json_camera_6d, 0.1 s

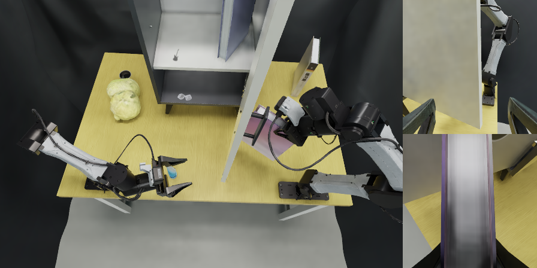R 250 -18 753, -46 5 89, 58 -74 34, 32. L -50 115 723, 97 -26 -2, 23 89 -39, 72. Camera 997, 1 -43 -90
{"right": {"position": [0.250, -0.018, 0.753], "rotation": [-0.677, -0.667, -0.312, 0.578, -0.744, 0.336], "gripper": 0.032}, "left": {"position": [-0.050, 0.115, 0.723], "rotation": [-0.121, -0.369, -0.922, 0.227, 0.894, -0.387], "gripper": 0.072}}

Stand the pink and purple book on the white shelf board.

{"right": {"position": [0.241, 0.055, 0.720], "rotation": [-0.807, -0.473, -0.352, 0.321, -0.853, 0.411], "gripper": 0.000}, "left": {"position": [-0.074, 0.172, 0.720], "rotation": [-0.162, -0.414, -0.896, 0.059, 0.902, -0.428], "gripper": 0.072}}
